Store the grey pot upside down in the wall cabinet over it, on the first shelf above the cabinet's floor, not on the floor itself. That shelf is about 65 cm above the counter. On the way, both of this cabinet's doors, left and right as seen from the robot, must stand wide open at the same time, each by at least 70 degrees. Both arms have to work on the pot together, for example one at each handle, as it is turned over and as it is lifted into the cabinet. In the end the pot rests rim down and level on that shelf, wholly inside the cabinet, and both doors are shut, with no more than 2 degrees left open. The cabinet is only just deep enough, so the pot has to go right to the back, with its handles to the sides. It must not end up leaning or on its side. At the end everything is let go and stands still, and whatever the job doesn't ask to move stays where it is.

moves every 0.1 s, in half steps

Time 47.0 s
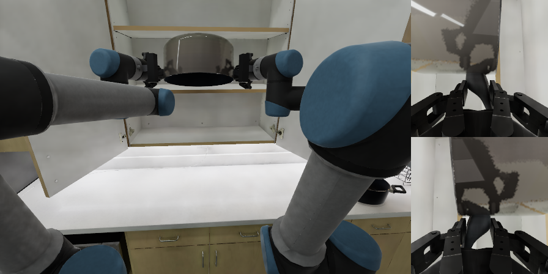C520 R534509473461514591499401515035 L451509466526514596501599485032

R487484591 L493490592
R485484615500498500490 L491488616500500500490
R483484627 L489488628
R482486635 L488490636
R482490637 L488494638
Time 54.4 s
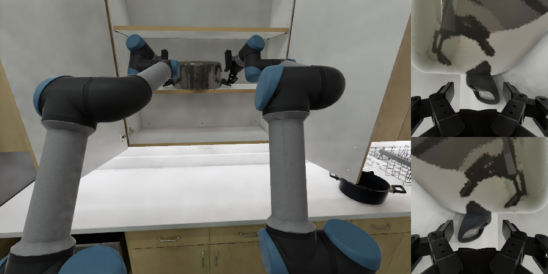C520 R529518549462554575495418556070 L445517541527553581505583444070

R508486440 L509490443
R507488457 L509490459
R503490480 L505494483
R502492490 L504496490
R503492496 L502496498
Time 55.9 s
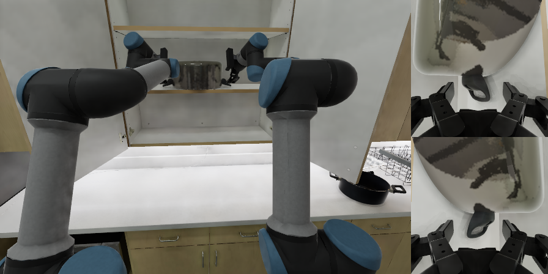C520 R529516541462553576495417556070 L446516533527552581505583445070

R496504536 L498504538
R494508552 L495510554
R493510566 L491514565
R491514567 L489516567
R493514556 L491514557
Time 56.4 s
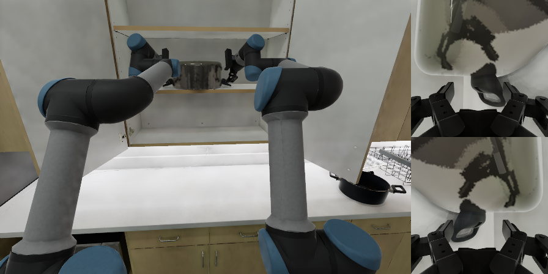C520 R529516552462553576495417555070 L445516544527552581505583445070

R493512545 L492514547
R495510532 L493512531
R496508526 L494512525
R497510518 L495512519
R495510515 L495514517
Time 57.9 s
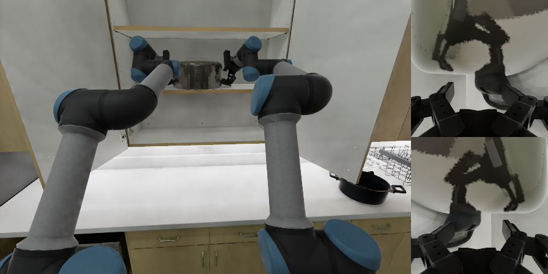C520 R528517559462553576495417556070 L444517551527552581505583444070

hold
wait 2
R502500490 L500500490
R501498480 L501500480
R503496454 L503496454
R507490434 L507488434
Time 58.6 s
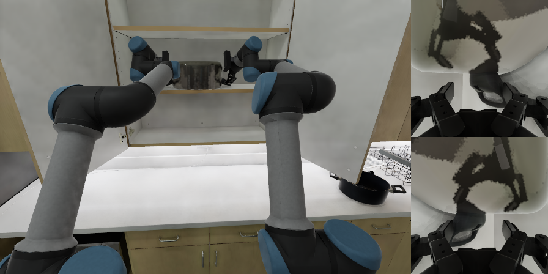C520 R528518556462554576495417556070 L444518548527553580505583444070

R509488420 L511484419
R509484420 L511482419
R508486438 L511484435
R505488454 L508484453
R505490481 L508486477
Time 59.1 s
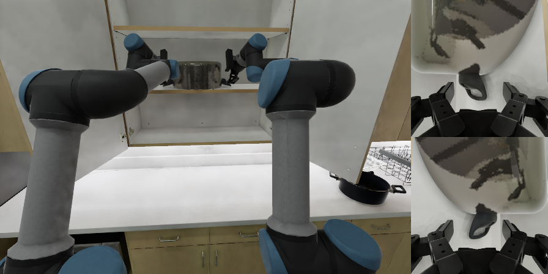C520 R529517541462554575495418556070 L445518533527553580505583444070

R504492490 L506486487
R502490498 L507488495
R502492498 L507488495
R502492498 L507488495
R500494498 L505488495
R500496498 L503492496
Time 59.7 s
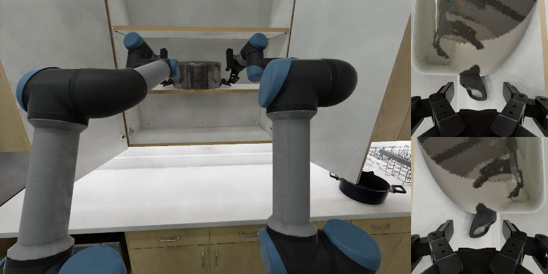C520 R529517540462553576495417556070 L446516532527553581505583444070

L502496498
hold
hold
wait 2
R496500489502500502500 L502500490
R490500476504502503500 L504498478
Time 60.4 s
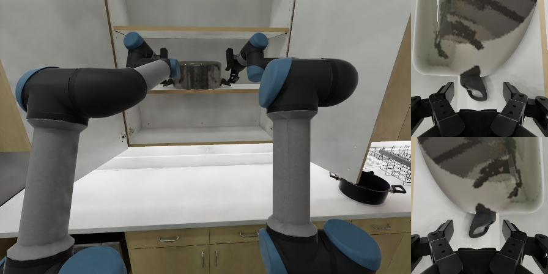C520 R529516539462553576496417555070 L446516531527552581505583444070

R501498441500500500500 L504498448
R514498415494498497500 L504496426
R548500380485490490495 L491496391494504501495
R568504367480486487495 L478496373488506502495
R595506351478484484487 L465498354484510501487
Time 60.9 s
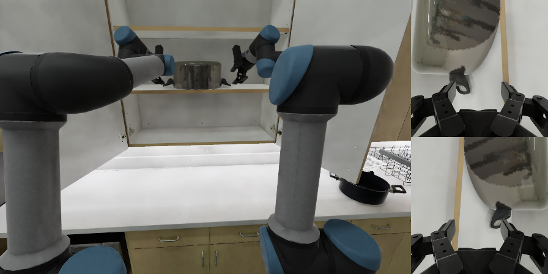C520 R537516516461561569488422561065 L444515510529556577503580440065

R602508348478486486491 L461498352484510501491
R610510346480488487484 L455498351486510502484
R612510348482490489491 L453500351487508504491
R615512351484496489483 L449502350489506504484
R615512351485500490491 L449504352489506504491
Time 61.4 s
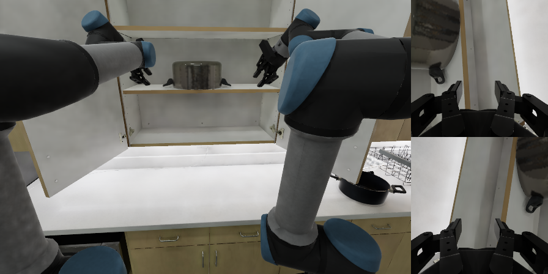C520 R562518482463574557476434571044 L435515477532564569497574433043

R615516351486504488484 L447504352489506502484
R615516351486506488492 L445506349491506505492
R617520353486512486484 L441508349493504505484
R617520353488516484491 L440510348493502507492
R619524353487520480484 L438510348495500507484
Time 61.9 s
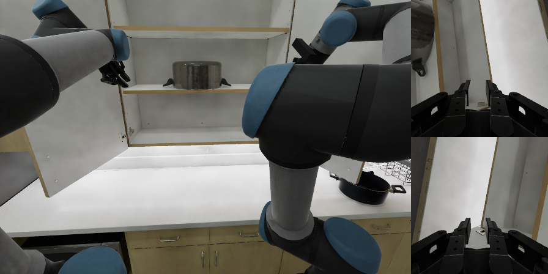C520 R588522449476582551475444579022 L423516443532570564492569428023

R621524353485524479491 L436510346494498509491
R623526356481528479486 L430514343496496512486
R623528356479530478493 L426516342496492513494
R627532356475534482495 L416520341495488517495
R631536357472536485500 L411522340495484519500
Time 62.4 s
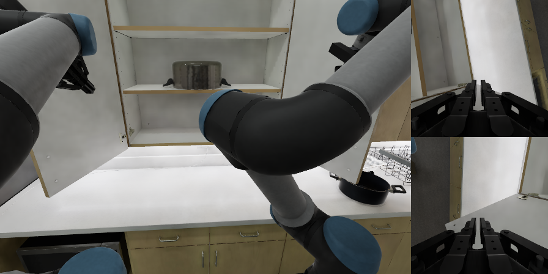C520 R615528416501592540487460591008 L406519408521575563489566426008

R639538369474536498500 L392530341490478525500
R643542377479534505500 L379536345486474526500
R655548418500518514500 L354548361478470523500
R662556451516502517500 L340556375475470518500
R657562532543480523500 L320570434479476503500
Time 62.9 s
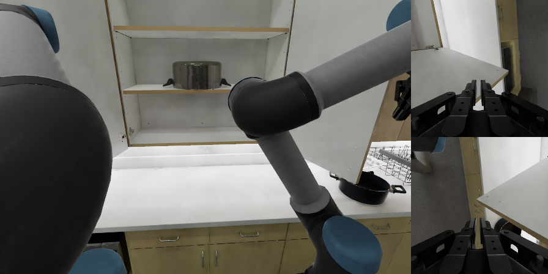C520 R649538397501593537502463593008 L376529377495584554495554416008

R646566585558470528500 L312576484485482492500
R606562635564468533500 L329580553498490475500
R572556643557472536500 L354576586507494471500
R518548628539478535500 L416570606514502466500
R493544604525480532500 L459562605513508468500
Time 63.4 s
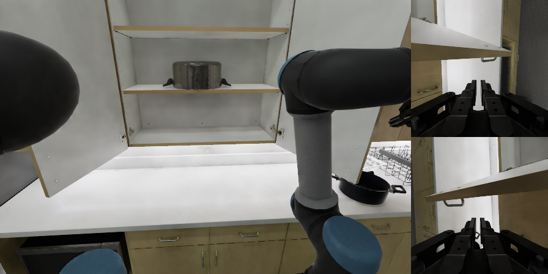C520 R667550424470567568499429570008 L346545389508583555509555417008

R477532565510486524500 L498544577508510475500
R481524542505490517500 L504530553505510483500
R489510516503496509500 L503514521501504492500
R495506507 L500508510
L497502504
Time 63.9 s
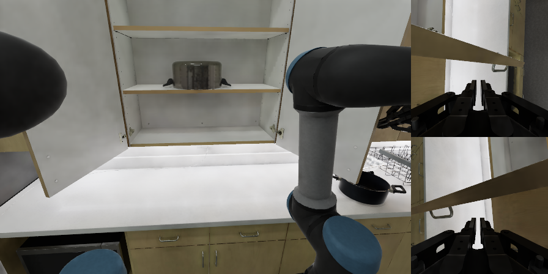C520 R664553431460561568501426567008 L346550398519580557511556418008

hold
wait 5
R493504507501498504500 L503504509502504498500
R485508516501496508500 L507508517505506497500
R472518524500492514500 L516518537508512491500
R465524527499488518500 L525526549508514485500
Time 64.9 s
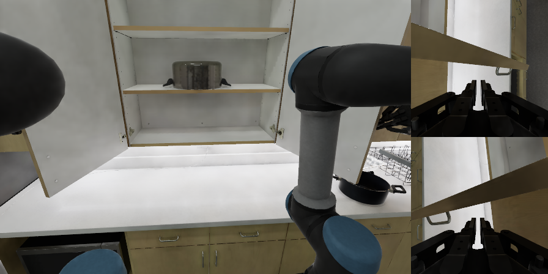C520 R660555433454558567504426567008 L348551402524577559509558419008

R462528508495486515500 L536538528499512482500
R465526488490484511500 L545544497491504482500
R461524476487482504500 L548540479487504490500
R459522479487482504500 L545530483494506497500
R448520483489482502500 L548518490500510502500
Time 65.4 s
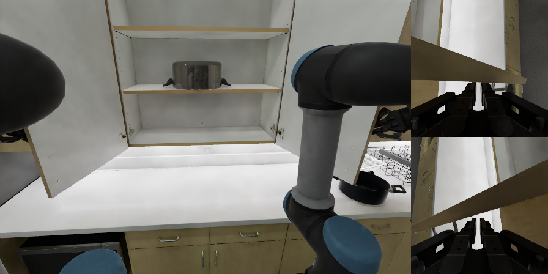C520 R652561431442559556500431573008 L357559403534577554509554416008

R442518484489482502500 L554514493503510505500
R427514490492482501500 L566510494505512505500
R420512495492484499500 L574510496507514507500
R410508504492486497500 L583508499511522510500
R406506507493488495500 L589506502512528516500
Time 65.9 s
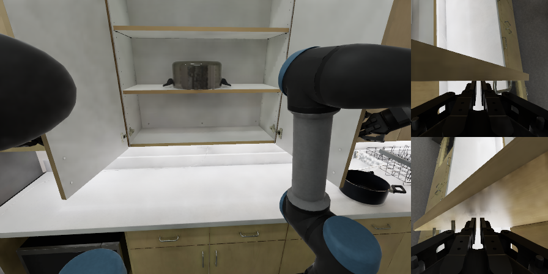C520 R637564430436562545492436576008 L371562402536577553499557418008

R400504514495488491500 L596500507511530518500
R397504520498488488500 L602498510511526518500
R394504527499488484500 L609492516512520516500
R391502533499492484500 L613490518512516514500
R388500539499494482500 L620486532511514510500
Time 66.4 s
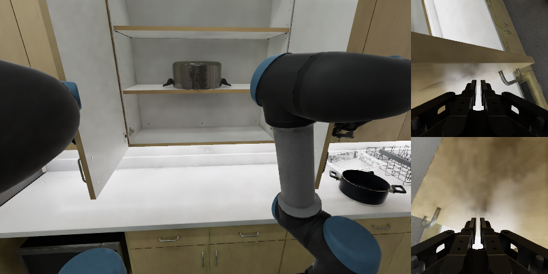C520 R612565436439570538478439577008 L396561406536576553475563426008

R388500543501496484500 L623488544509514506500
R391498545500500486500 L622490562506508499500
R395498548500504488500 L614492571501500494500
R399496550499508492500 L607494580498492488500
R401498551499510494500 L602494583494488485500
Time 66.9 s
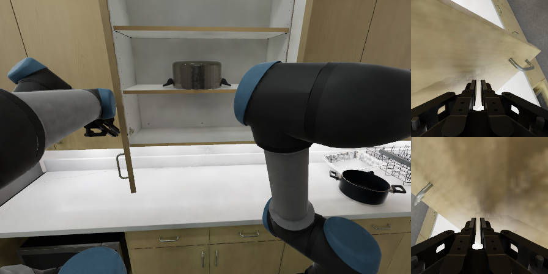C520 R588564447447576538474442577008 L422559421540574554476566428008

R404498553501512496500 L593498590494484485500
R406496554503514496500 L584498593496480489500
R410496556502516498500 L576498595497478491500
R414496557502518500500 L572498595499476492500
R417496560502518502500 L565498598501476492500
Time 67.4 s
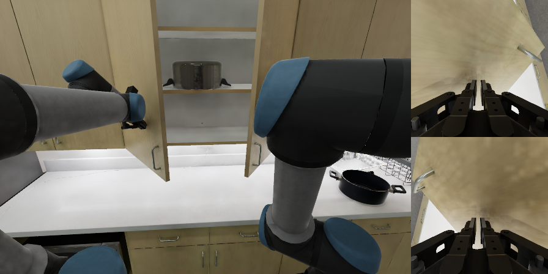C520 R570563458452576545481442579008 L438558439538572558491565424008

R419496560504518503500 L559498599503476492500
R421496564508518503500 L553498600505476495500
R422498566510520504500 L549498599507476495500
R428498571512520504500 L544500600509476497500
R431496576511520506500 L543500600511478496500
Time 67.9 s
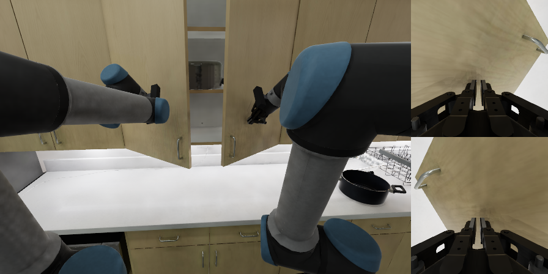C520 R551562474458571557495436577008 L451558464528568568510568428008

R438494581513520504500 L538500601512480498500
R443494586515520505500 L534500601514482498500
R454494586518520503500 L529500598514484500500
R458494586517518505500 L525500595514484498500
R467494578515516505500 L519498584514486500500
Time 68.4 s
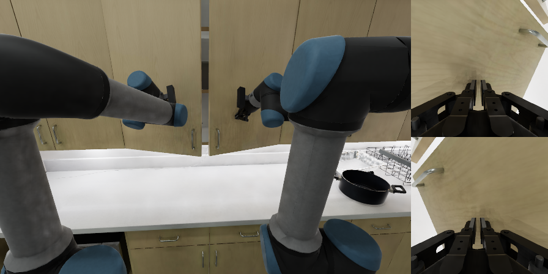C520 R539562493465562570508427568008 L458558485519560578519575437008

R474494575514514502500 L516500578512488500500
R482494564512512502500 L510500564510492500500
R484494558512510502500 L507500560508492499500
R488494549510508502500 L504500551508494499500
R491494545510506502500 L503500547508494499500
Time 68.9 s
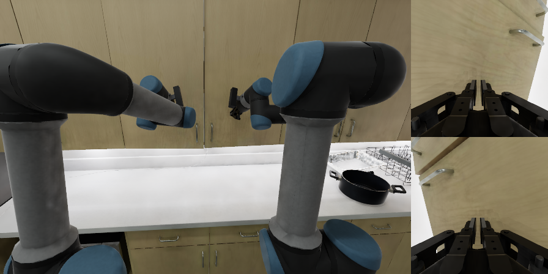C520 R535561505470556578514422561008 L460558498514554583523579444008

R494494539508504501500 L500500538506494499500
R494496536506504501500 L498500536506494499500
R495496530 L497500528
R496496526504502501500 L498500526
R500496514 L498500514
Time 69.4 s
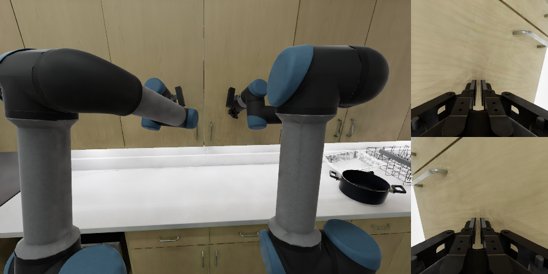C520 R533561513471552580516420558008 L461558506512551585525581448008

R501498506 L497500508
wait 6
R502498490 L498502489
R503498480 L499502480
R508498451500500500540 L500500449502500500540
R514498429500500500540 L502496427502500500540
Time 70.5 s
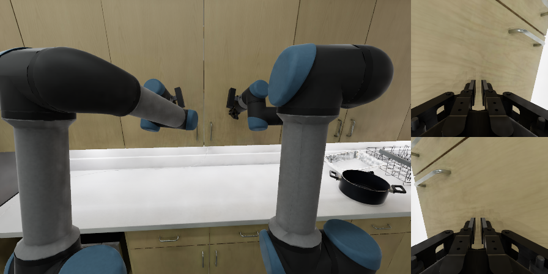C520 R534561508471552581516420557016 L460559501512551585525581448017

R521498398500500500540 L501494395502500500540
R527496383500500500540 L499492378500500500540
R526496387500500500540 L497492382500500500540
R524496401500500500538 L499492396502500498537
R515498434500500500526 L499494431502500498525
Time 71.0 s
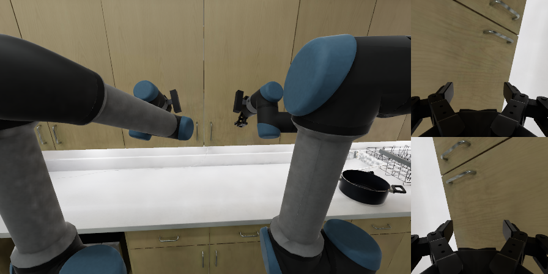C520 R539560486471552581516420557077 L459559478511551585525582448078

R512498453500500500513 L502496452502500498513
R503500480 L502496478
R502500490 L502496488
L503496496
L503496496
L503496496
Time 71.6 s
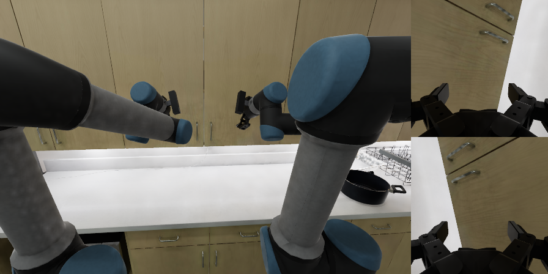C520 R540560482472552581517420557085 L459558474511551586525582448085

L502496498
hold
hold
hold
hold
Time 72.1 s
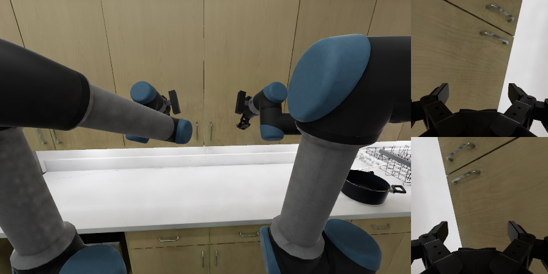C520 R540560482472552581517420557085 L460558474512550586526582448085

hold
hold
hold
hold
hold
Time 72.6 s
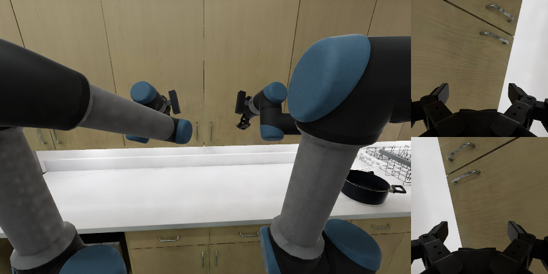C520 R540560482472552581517420557085 L460558474512550586526582448085

hold
hold
hold
hold
hold
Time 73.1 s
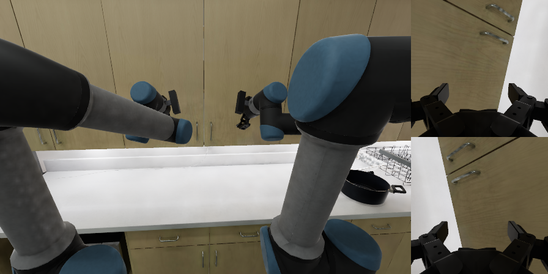C520 R540560482472552581517420557085 L460558474512550586526582448085

done
